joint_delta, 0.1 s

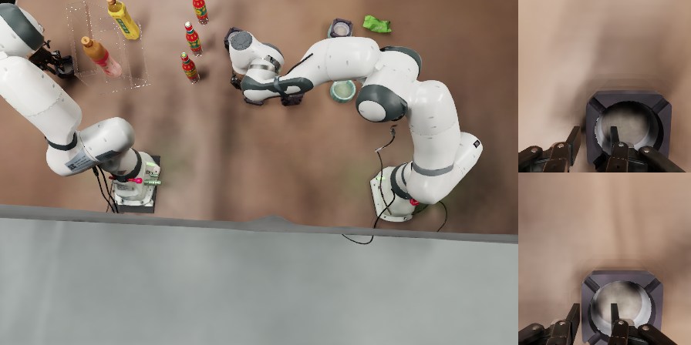R joints 48 47 15 -85 -15 128 77, 348 89 33, -2 -3 -100, -17 -99 3, 35. L joints 31 25 12 -124 -10 148 26, 402 916 31, -1 -2 -100, 42 -91 1, 35. Camera -202 12 1210, 18 1 -98, 6 -100 0

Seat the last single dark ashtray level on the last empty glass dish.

R504509496507495517503499 L502506498500498520507501
